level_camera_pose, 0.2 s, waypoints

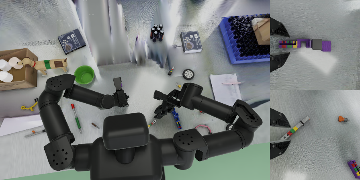R 133 1114 177, -46 83 -31, 12 40 91, 31. L -99 1146 295, -6 97 25, 98 0 22, 36. Camera 1224, -1 96 30, 100 1 0
R533779294454583469512540591031 L475787324494597525598500522036

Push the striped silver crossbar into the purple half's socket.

R532784286450577460474531592030 L475787324494597525598500522035
